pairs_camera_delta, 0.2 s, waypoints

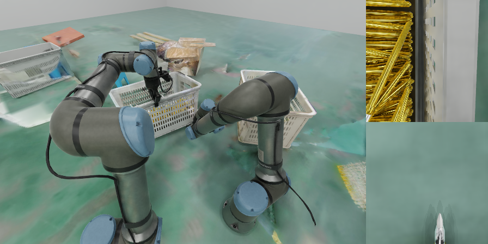R 78 41 1154, -22 47 86, -81 40 -42, 9. L -155 -102 902, 4 78 63, 50 53 -69, 10. Camera 840, 0 -73 -68

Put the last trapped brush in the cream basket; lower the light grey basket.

R: position x=+9 y=+4 z=-12 rotation rx=+0.0 ry=+0.2 rz=+0.2 grip=-9 | L: position x=+0 y=+0 z=+0 rotation rx=+0.0 ry=-0.1 rz=+0.0 grip=-10
